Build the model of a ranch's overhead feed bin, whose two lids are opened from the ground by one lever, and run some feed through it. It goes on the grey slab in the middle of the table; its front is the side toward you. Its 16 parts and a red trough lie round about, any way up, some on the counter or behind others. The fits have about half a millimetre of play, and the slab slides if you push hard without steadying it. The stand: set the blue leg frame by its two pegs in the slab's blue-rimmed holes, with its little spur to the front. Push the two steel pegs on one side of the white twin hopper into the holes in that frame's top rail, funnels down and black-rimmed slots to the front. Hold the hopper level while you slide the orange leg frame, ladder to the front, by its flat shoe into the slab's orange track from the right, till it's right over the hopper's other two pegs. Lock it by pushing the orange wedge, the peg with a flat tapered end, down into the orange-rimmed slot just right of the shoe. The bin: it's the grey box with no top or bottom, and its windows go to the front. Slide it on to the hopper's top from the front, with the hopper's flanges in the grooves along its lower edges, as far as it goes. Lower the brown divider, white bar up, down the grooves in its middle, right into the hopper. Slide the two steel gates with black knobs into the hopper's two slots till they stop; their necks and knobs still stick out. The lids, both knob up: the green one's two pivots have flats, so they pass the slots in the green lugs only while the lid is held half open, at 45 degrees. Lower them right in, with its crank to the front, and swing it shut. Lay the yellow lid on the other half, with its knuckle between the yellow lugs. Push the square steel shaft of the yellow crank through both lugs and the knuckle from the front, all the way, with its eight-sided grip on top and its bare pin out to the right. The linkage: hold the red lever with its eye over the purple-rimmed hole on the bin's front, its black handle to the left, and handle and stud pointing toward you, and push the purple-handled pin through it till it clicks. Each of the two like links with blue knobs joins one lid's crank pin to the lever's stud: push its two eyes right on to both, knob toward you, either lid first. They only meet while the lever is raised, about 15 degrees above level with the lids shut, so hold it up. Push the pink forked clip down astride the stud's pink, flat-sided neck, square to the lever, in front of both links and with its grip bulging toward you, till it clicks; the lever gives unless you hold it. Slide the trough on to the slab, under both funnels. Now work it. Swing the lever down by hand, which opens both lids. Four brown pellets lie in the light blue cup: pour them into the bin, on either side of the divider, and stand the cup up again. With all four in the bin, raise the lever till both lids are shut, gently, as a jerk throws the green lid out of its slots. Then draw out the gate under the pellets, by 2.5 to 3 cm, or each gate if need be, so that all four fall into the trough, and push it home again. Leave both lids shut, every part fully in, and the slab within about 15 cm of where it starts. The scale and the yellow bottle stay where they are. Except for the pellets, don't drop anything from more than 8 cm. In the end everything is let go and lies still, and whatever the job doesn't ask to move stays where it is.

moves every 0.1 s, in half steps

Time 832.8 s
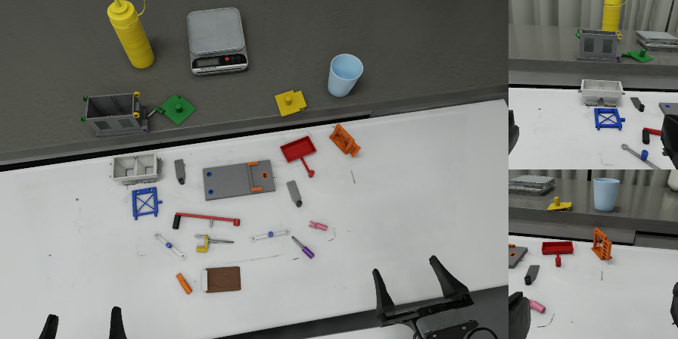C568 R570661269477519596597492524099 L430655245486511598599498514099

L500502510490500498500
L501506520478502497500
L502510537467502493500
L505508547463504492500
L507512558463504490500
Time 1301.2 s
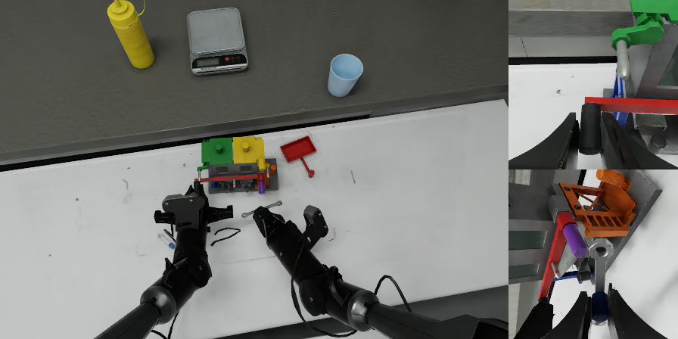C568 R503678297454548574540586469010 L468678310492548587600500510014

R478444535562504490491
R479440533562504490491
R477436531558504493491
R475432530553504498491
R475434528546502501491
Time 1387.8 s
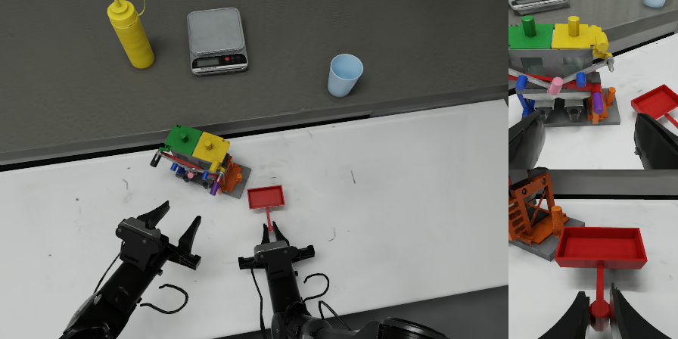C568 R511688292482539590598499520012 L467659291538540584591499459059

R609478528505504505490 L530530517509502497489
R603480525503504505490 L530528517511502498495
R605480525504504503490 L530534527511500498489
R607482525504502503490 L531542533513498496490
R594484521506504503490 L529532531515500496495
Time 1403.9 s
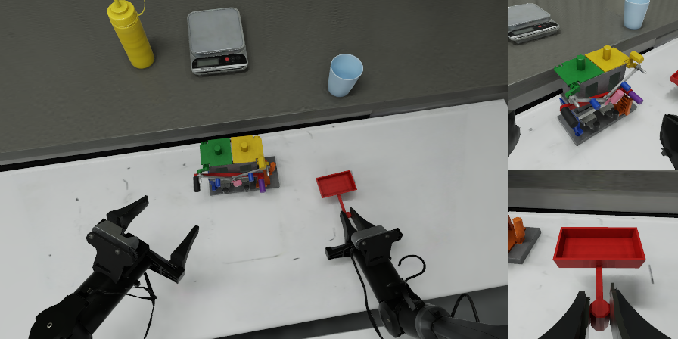C568 R551681299473537589596500529012 L465642285544536582588501452098

hold
R486504496
R471508489500502500490
R462512486498506500490
R463516488498510500490
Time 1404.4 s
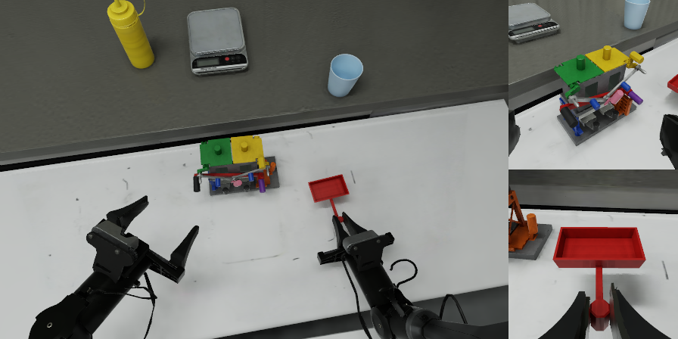C568 R546682296473538589596501529012 L465642285544536582588500452098

R461516490500510500490
R459514489500512500490
R453512488500512502490
R449512488500514502490
R442514485502512502490
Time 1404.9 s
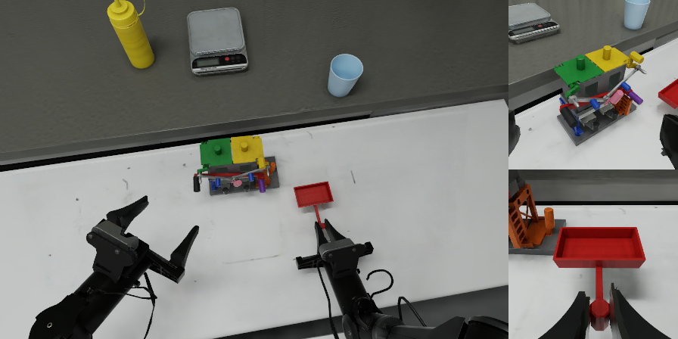C568 R536684293478538590597502523012 L465642285544536582588500452098

R434514481502512502490
R429516478500512502490
R423516477500510502490
R448512484500508502490
R445512487
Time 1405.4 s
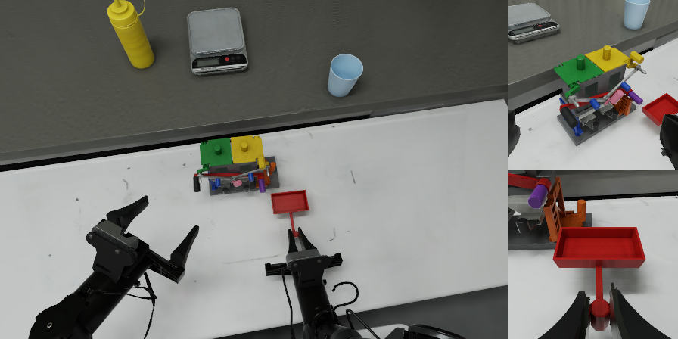C568 R522687288483537591599504516012 L465642285544536582588500452098

R435510490
R436506492
R431506491500500500490
R422508492
R436506494
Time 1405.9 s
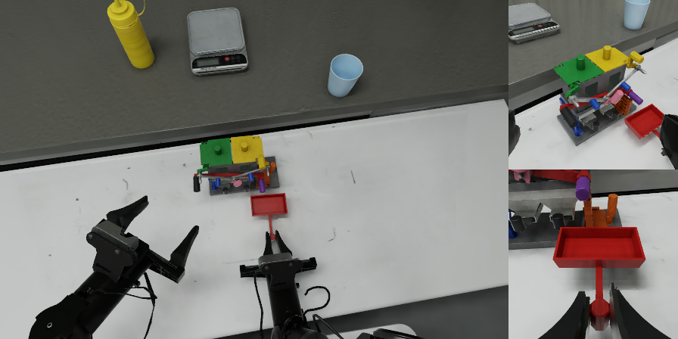C568 R509689287485537592599505514012 L465642285544536582588500452098

R438508494
R440508492499496496490
R450506494
R459504493499496496490
R461506494499496496490
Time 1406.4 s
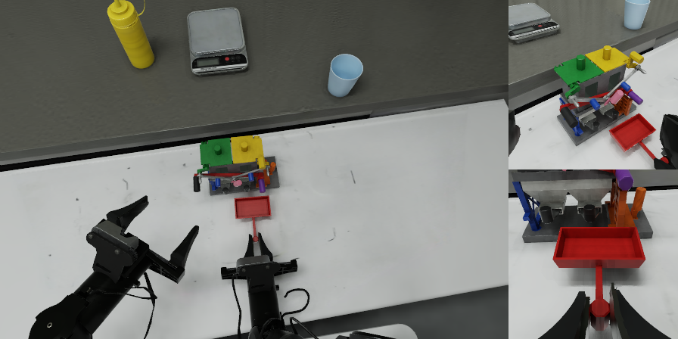C568 R500691286487537592599502513012 L465642285544536582588500452098

R460504498
R461502502
R471496501
R473494506
R474494510
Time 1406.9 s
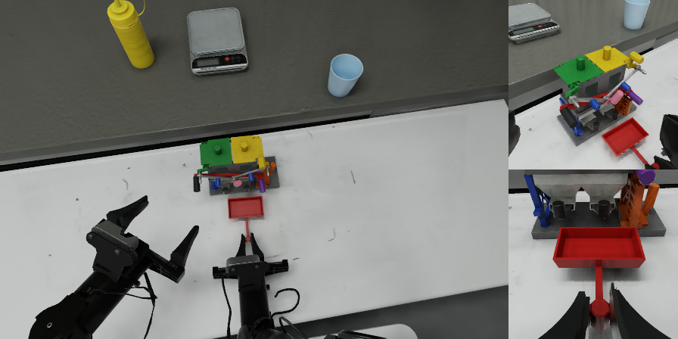C568 R496693286488537592599500513012 L465642285544536582588500452098

R476494510
R479494515
R481494517498494502490
R481494519498494502490
R482494513500492502490
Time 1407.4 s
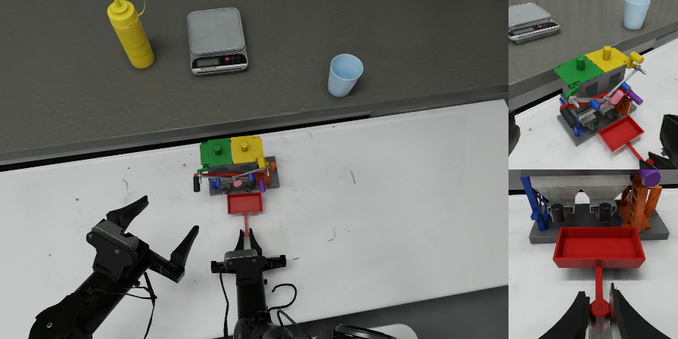C568 R496693289489538592599500511012 L465641285544536582588500452098

R481492507500492502490
R479492503500492502490
R481490503500492502490
R481490503500492502490
R481490503500492502490
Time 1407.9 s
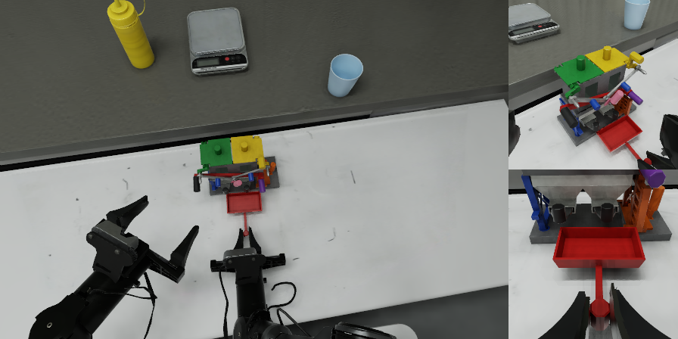C568 R495693290489538592599500512012 L465641285544536582588500452098

R484490501499494504490
R488492500
R494492501
R496492501
R498494502
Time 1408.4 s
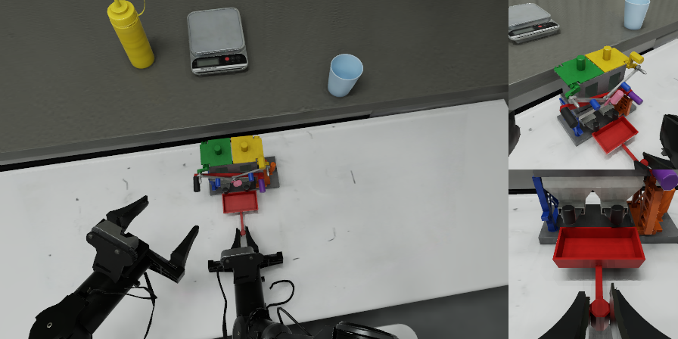C568 R493693290486538591599500515012 L465641285544536582588500452098

R500496500
hold
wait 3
R500502502498498500490
R499502506
R501502508496498497490
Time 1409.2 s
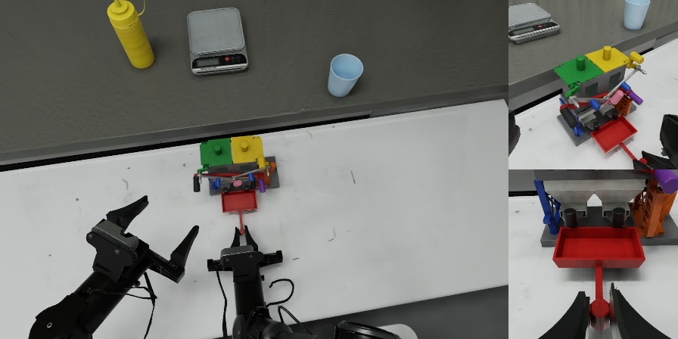C568 R493692290485539591599501515012 L465641285544536582588500452098

R501504508
R497502518
R496502528
R494500536
R492502537
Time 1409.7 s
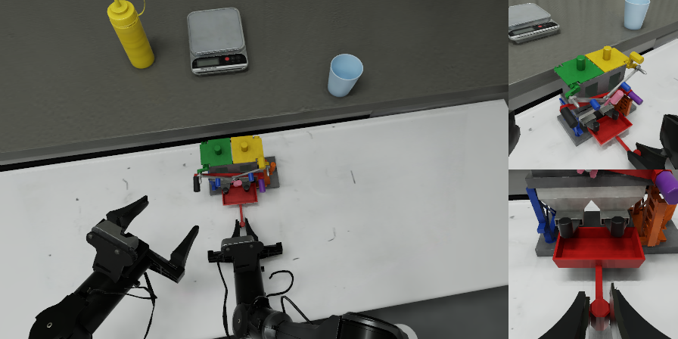C568 R493692295485540591599502515012 L465641285544536582588500452098

R492504537
R492504539
R492506539
R492506537
R494506525
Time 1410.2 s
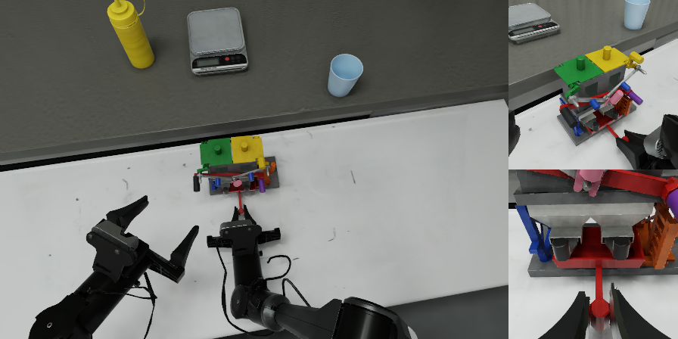C568 R492692302486540591599502515012 L465641285544536582588500452098

R493506521
R493506517
R493506519
R493506517
R494506513
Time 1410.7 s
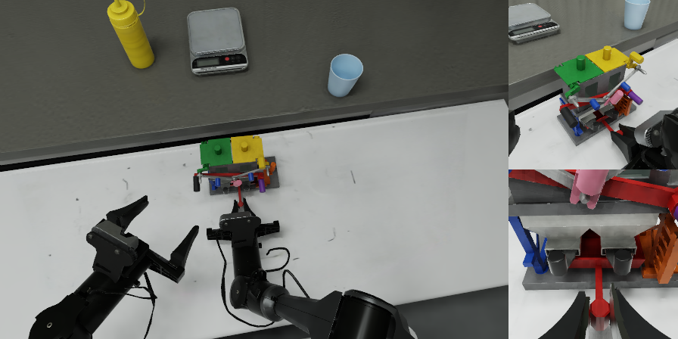C568 R491692307486540591599502515012 L465641285544536582588500452098

R494508511
R492508509
R492508509
R493508505
R495510503
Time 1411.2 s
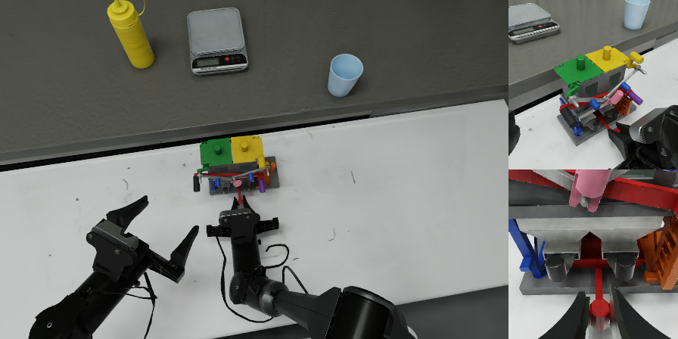C568 R491693308486540591599502515012 L465641285544536582588500452098

R496508501
R496508501
R496506501
R496506499
R496504499
R496504499
R496504499
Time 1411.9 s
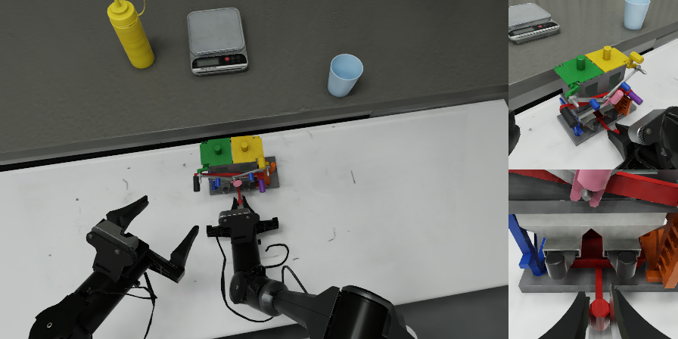C568 R491693308486540590599501515012 L465641285544536582588500452098

R496502499
hold
hold
hold
hold
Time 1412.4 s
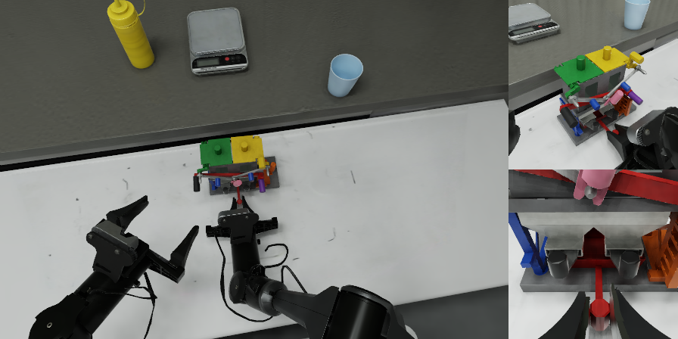C568 R490694308485540590599501516012 L465641285544536582588500452098

R500500500500498500514 L494518509494496509489
R500500500500498500510 L487536516487494516489
R502494490500498500507 L481554519483492528480
R503490482 L479570519480492537485
R507482469 L477570519485492544478
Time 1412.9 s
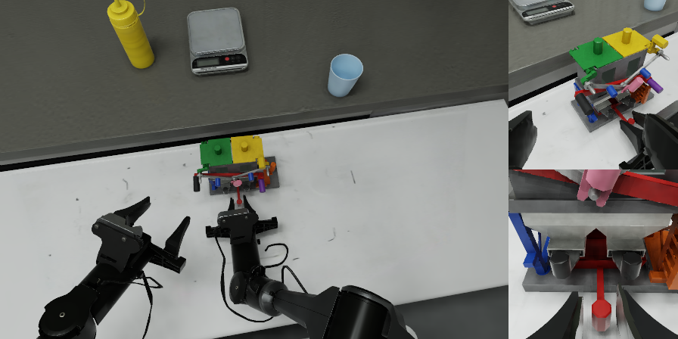C568 R490693308484540590599501517022 L462647288535546582591504459070

R511472459 L474564520489492545485
R531470456500496500500 L474554522497494546478
R555472460502490498500 L472548524501494545485
R572480467504482499500 L473538530509494544478
R577484474506476501500 L476532535513496543485
